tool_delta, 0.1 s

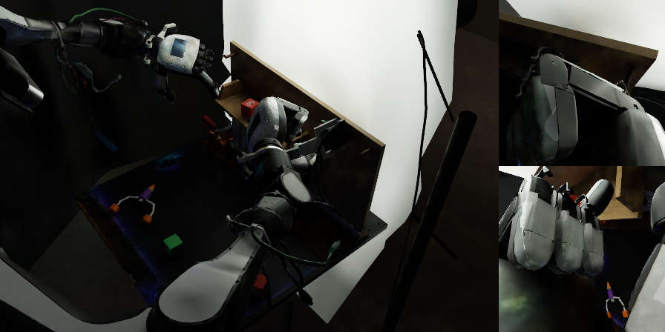R 96 553 681, 32 81 49, 37 37 -85, 37, tips 37 101 65, 38 38 72, 24 73 2, 39 70 -12, 51 69 -27. L -137 644 991, 24 97 -8, 95 -25 -18, 94, tips 3 -135 88, 5 -16 91, 14 -77 23, 30 -77 13, 48 -76 3. Camera 775, 0 67 75, 100 0 0

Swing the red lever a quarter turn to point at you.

R499484508494509485493t500499500i500501500 L507498513510512508497t500500500i500501500
